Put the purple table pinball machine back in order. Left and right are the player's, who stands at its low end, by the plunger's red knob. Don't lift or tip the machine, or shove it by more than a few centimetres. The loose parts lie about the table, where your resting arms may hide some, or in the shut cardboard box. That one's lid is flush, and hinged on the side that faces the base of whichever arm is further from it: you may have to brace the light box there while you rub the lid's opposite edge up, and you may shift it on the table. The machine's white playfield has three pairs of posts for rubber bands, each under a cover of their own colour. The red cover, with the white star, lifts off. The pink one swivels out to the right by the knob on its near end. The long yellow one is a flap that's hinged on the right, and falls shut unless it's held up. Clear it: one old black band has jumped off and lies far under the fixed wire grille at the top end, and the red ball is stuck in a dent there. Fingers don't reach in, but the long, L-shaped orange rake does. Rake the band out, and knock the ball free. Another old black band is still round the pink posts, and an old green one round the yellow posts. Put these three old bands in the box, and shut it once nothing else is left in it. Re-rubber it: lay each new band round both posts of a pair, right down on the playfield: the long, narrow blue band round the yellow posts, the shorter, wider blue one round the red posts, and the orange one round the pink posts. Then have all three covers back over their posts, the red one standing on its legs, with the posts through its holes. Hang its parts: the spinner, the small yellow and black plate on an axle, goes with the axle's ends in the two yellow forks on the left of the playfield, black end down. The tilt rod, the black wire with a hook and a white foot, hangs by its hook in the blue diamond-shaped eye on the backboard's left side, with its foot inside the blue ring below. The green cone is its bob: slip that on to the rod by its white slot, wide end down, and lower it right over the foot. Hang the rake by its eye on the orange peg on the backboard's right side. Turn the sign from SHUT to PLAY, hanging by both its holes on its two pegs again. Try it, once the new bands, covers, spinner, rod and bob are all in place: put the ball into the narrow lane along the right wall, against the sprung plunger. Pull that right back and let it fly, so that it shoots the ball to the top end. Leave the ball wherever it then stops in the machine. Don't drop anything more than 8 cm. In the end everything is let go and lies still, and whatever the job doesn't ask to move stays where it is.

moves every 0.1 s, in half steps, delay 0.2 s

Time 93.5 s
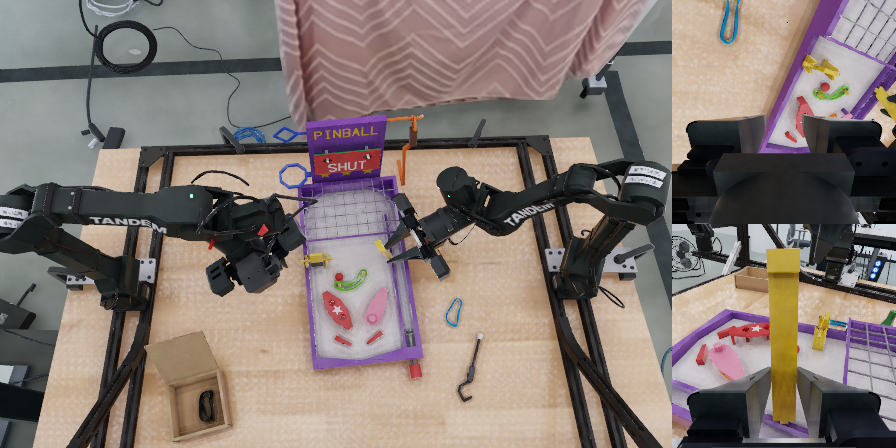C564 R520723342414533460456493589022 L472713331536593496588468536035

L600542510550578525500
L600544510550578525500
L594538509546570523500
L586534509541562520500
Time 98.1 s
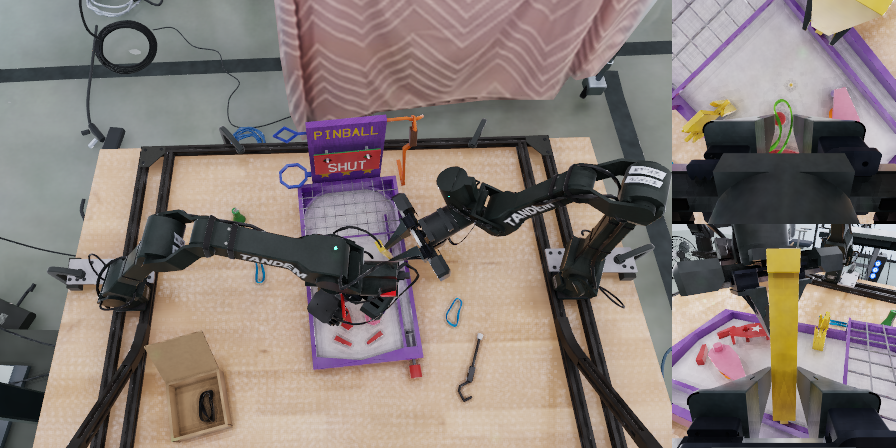C564 R520723342414533460456493589022 L502728331514594530581506442017

L393492418496464499500
L393490418496464499500
L393490418496464499500
L391490418496464499500
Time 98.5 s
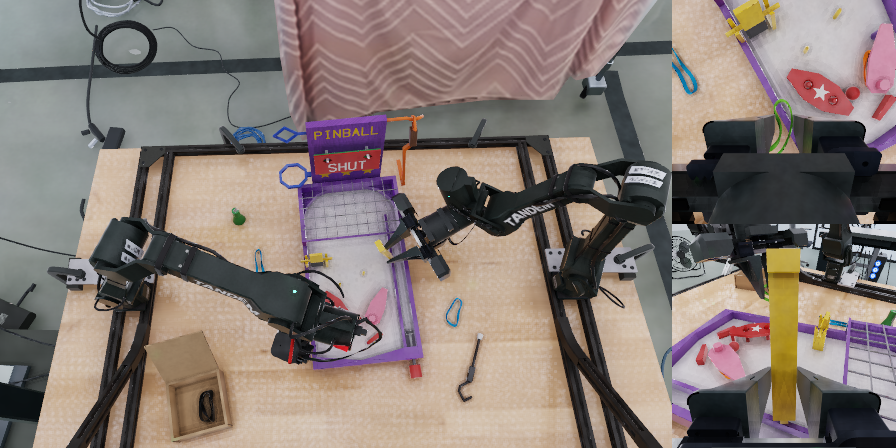C564 R520723342414533460456493589022 L482725314508595531593504463017

L391490418496464499500
L393490418496464499500
L393490418496464499500
L396488421494466499500
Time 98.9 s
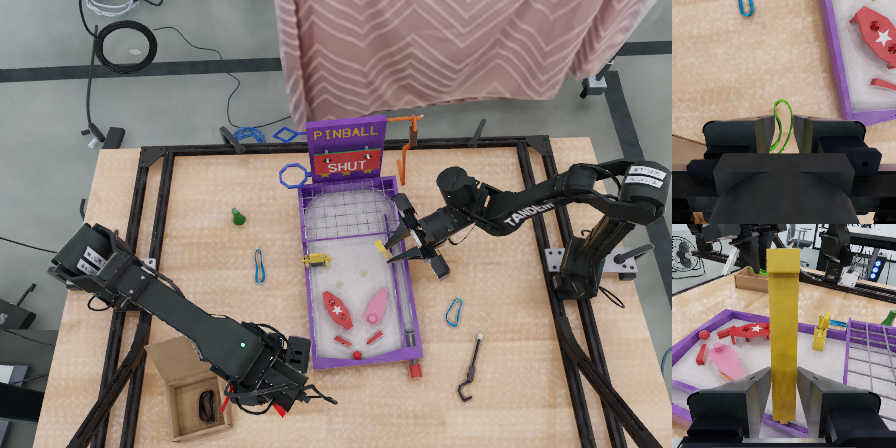C564 R520723342414533460456493589022 L461723298502595530599502487017

L401490424496466499500
L424508440496474501500
L444526456498480500500
L473536479500490500500
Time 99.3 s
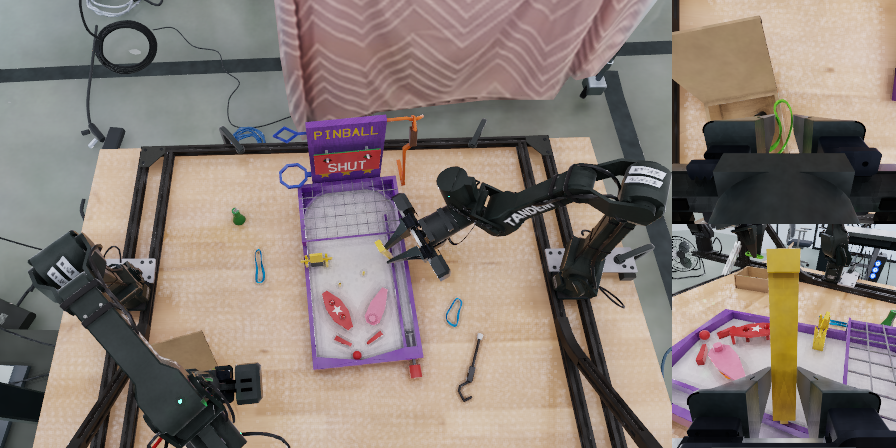C564 R520723342414533460456493589022 L443721284497596528600501508017

L490538490
L500524498
L500508500
hold
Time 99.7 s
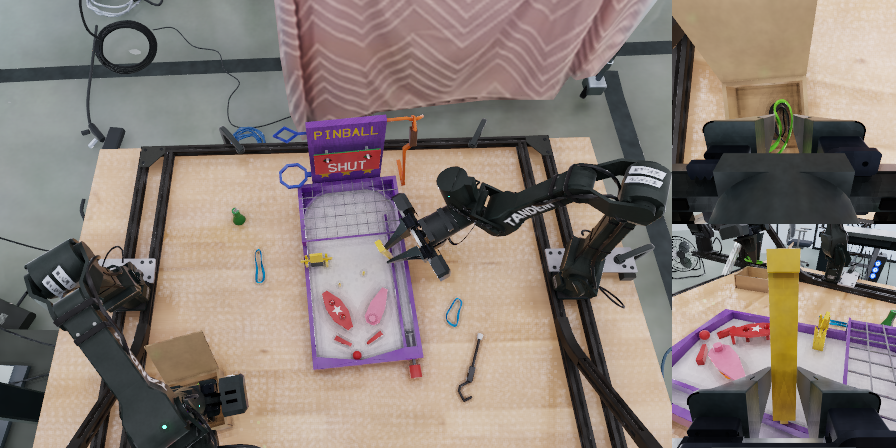C564 R520723342414533460456493589022 L435727278495596527599500517017

hold
L500518500
L500536500
L500554500
L502566498
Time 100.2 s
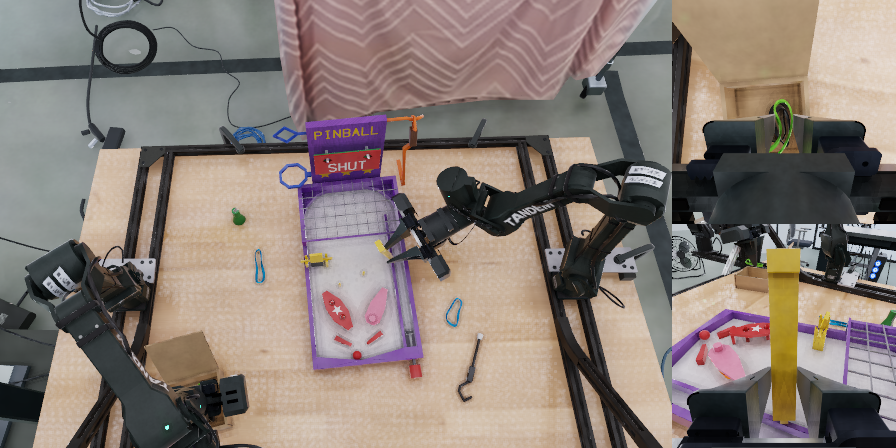C564 R520723342414533460456493589022 L435730278495596527599501517017

L500554500
L502538500
L502518498
L498510500
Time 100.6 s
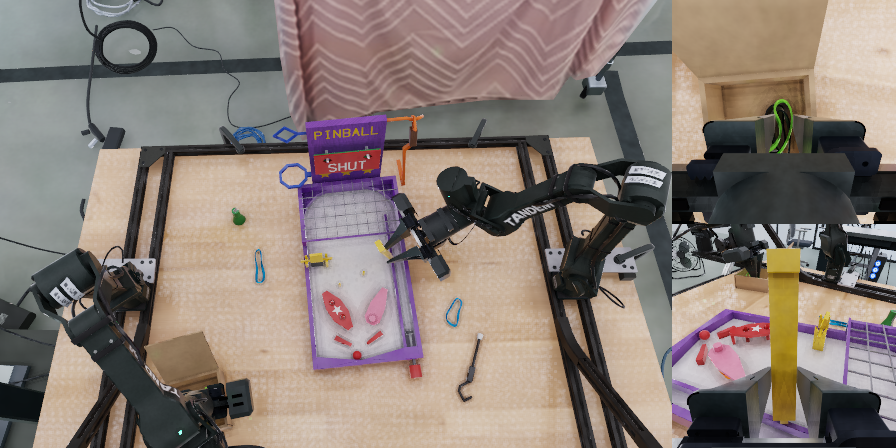C564 R520723342414533460456493589022 L435740278495596527599500517017

L498508502
L498508502
L496508503
L498506500
L498506500
L498508502
L498508502
L498506502
L498506500
L500506500
L498508502
L498508500500500500514
L498506500500500500510
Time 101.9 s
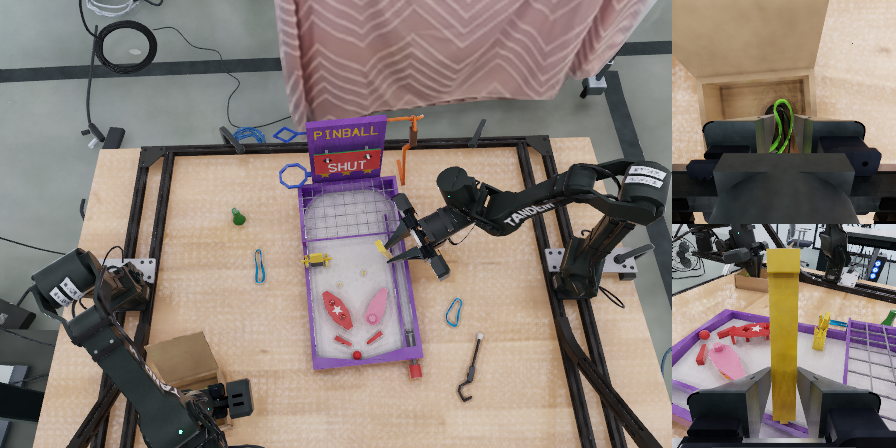C564 R520723342414533460456493589022 L435741278496596527599500517017

L498508502502500502507
L496508501
L496506501
L494506501
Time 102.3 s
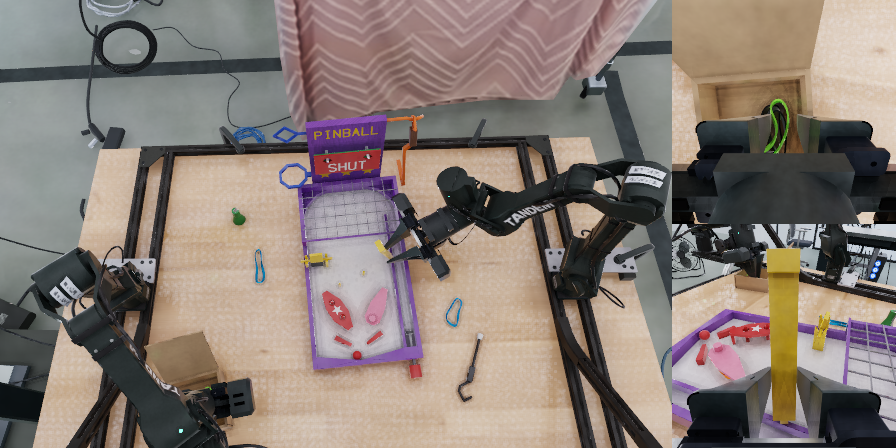C564 R520723342414533460456493589022 L436741279497596527599498517024

L496490501
L494474501
L496448501
L498428500
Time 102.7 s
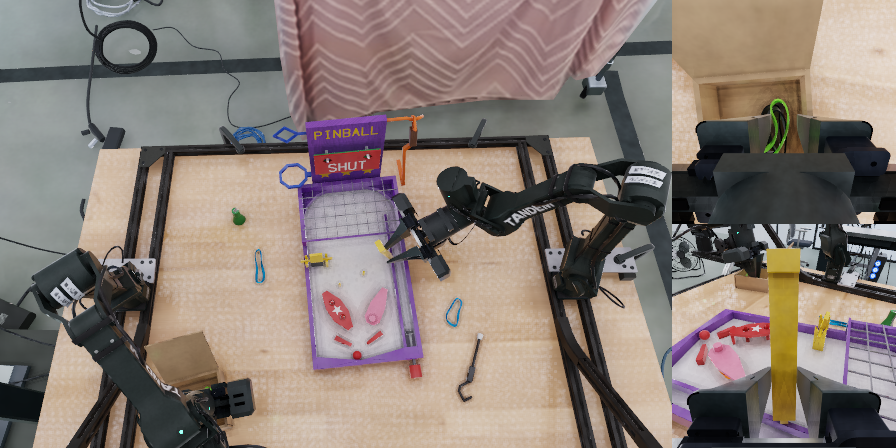C564 R520723342414533460456493589022 L436740278496596527599499517025

L509440516502496500500
L519460533504492499500
L537474564508488500500
L552478583513484502500
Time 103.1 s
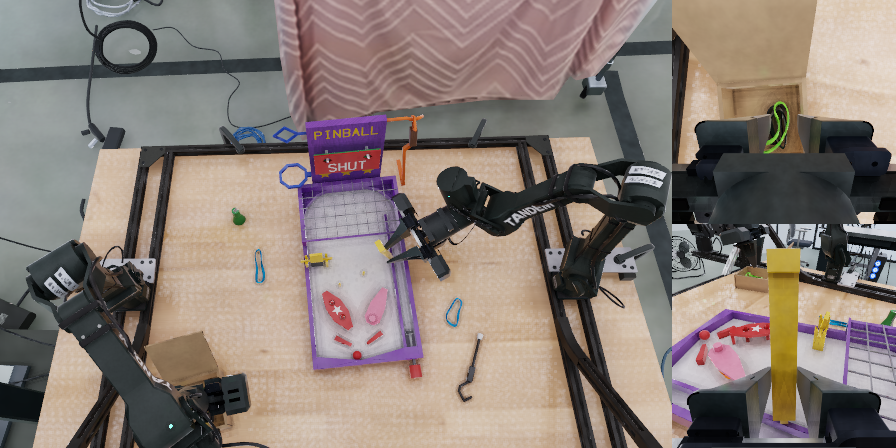C564 R520723342414533460456493589022 L436729280494596528598501519026

L561480600515480501500
L566480603515480501500
L562482604515482501500
L560484604513484502500
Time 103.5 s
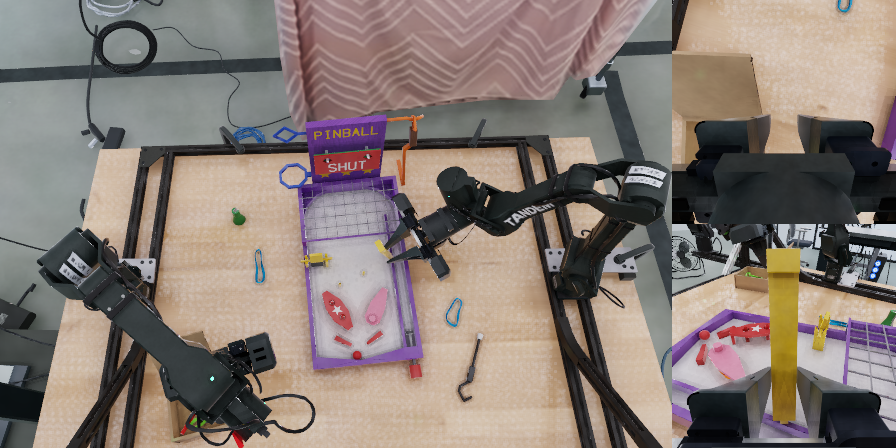C564 R520723342414533460456493589022 L447724297490593534595499531026

L543502603506494501500
L529518602500504500500
L504542601492516500500
L493554597485526497500
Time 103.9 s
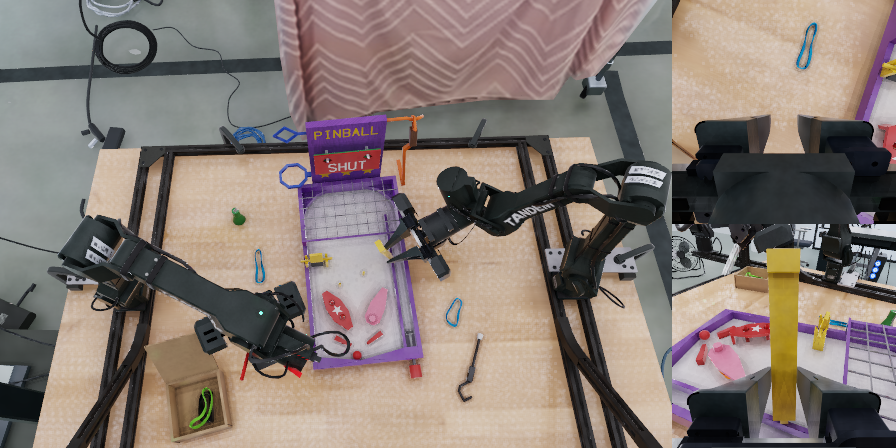C564 R520723342414533460456493589022 L457723318485591539593499538026

L486558591483528497500
L486556582483528497500
L491540557487520497500
L493524536493512497500
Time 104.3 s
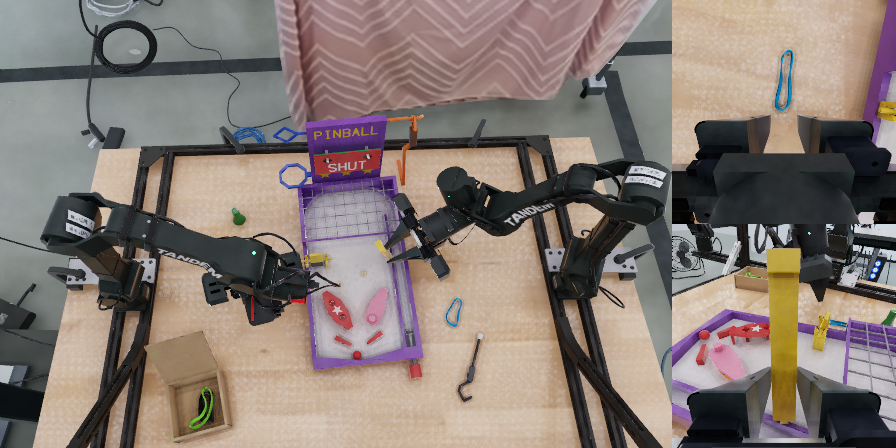C564 R520723342414533460456493589022 L456733338493595532598500522026

L498508513498506498500
L499504504
hold
hold
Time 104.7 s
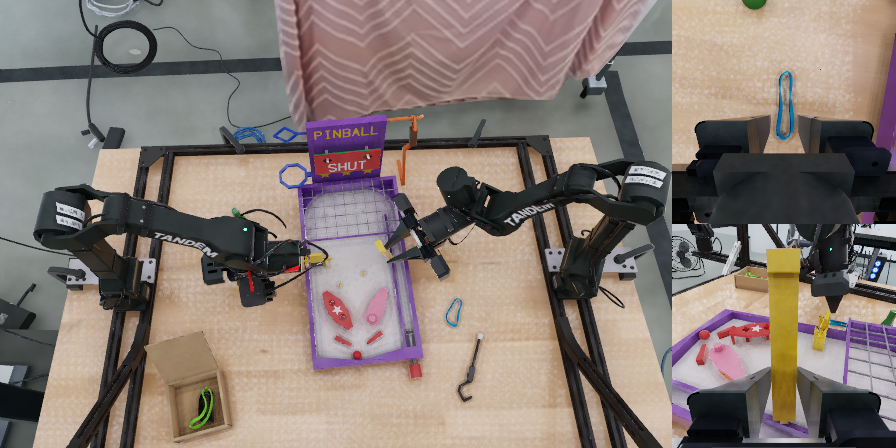C564 R520723342414533460456493589022 L454738344495596527599501514026

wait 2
L501510504
L501522506
L500534510
L500540510
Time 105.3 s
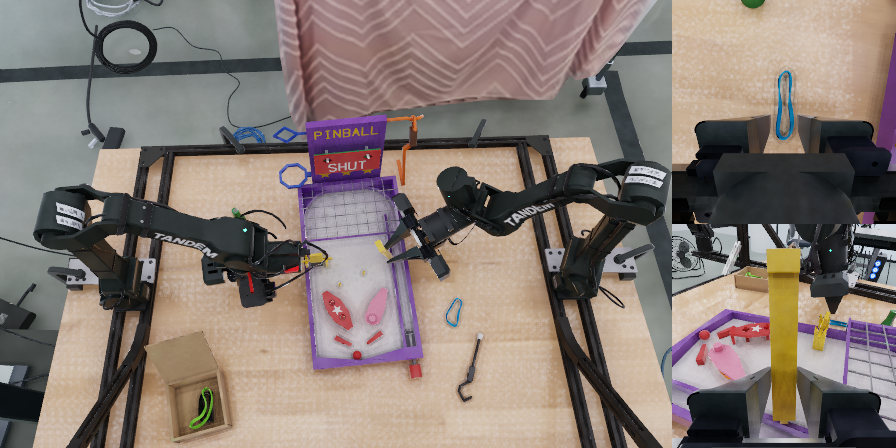C564 R520723342414533460456493589022 L454739344496596527599500514026

L498534509
L499522506
L500510502
hold
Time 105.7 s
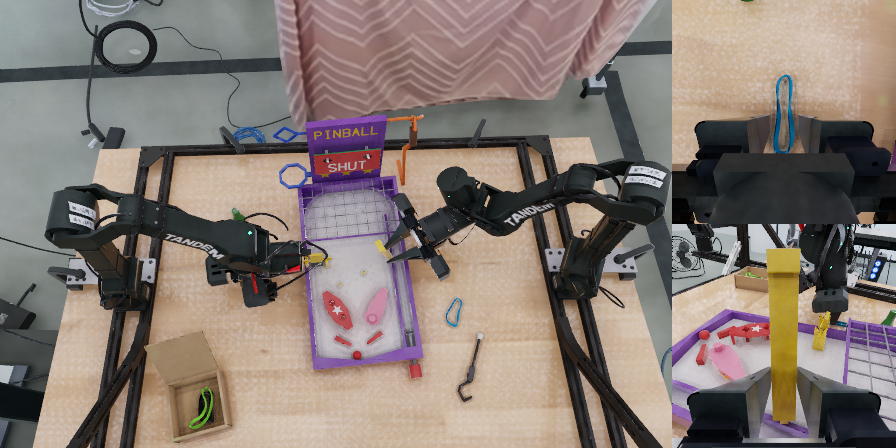C564 R520723342414533460456493589022 L454745346496596527599500515026

hold
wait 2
L498502500500500500494
L500502500500500500494
L498502500498500500488
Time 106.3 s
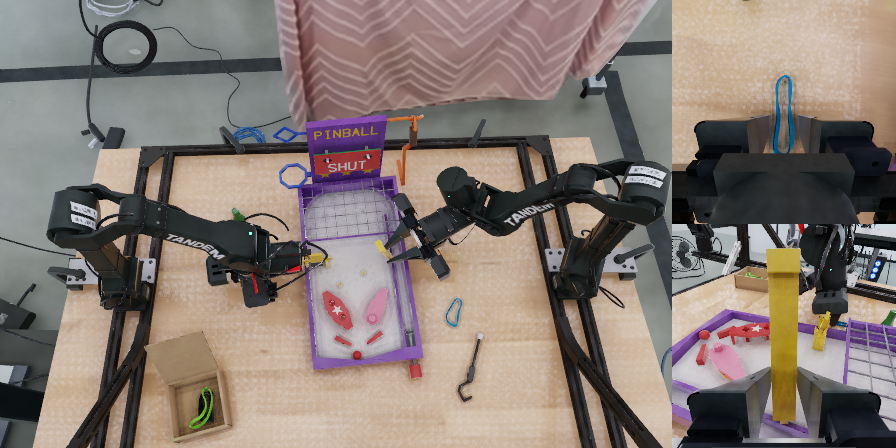C564 R520723342414533460456493589022 L454746346496596527599500514025

L500500500498500500488
L500502500500500500490
L500500500500500500491
L500502498500500500494
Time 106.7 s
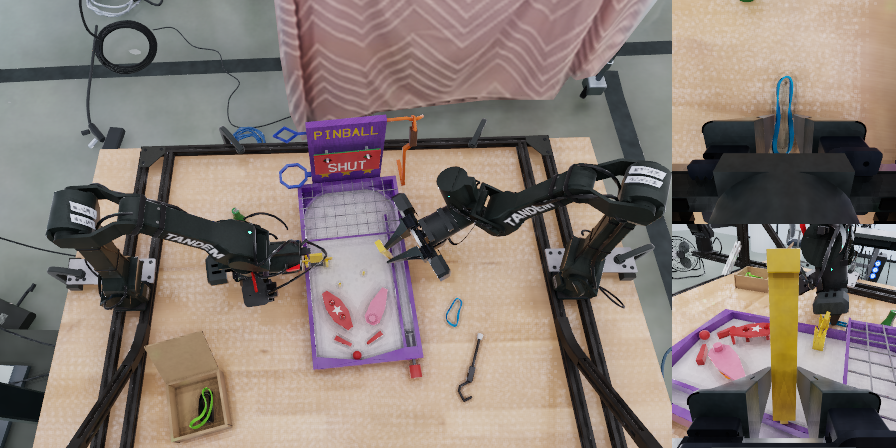C564 R520723342414533460456493589022 L454746346496596527599500514017

L500502500500500500494
L500502498500500500504
L498502500
hold
